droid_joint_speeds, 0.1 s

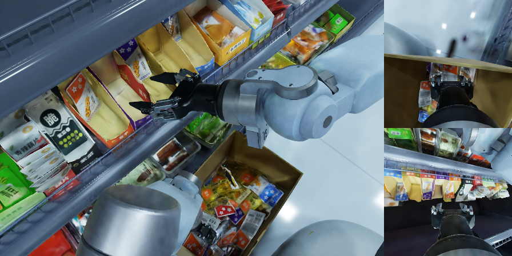R joints -5 66 -49 111 -102 11 -63, 567 97 710, 87 34 -35, -34 94 8, 74. L joints -11 -74 113 -64 104 -24 -19, 365 127 243, -15 -11 -98, 95 26 -18, 72. Camera 228 291 1179, 38 -37 -85, -69 -72 0

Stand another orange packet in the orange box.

[0.00, 0.00, 0.00, 0.00, 0.00, 0.00, 0.00, 0.27, -0.01, 0.13, -0.14, -0.08, 0.13, -0.07, -0.03, 0.30]
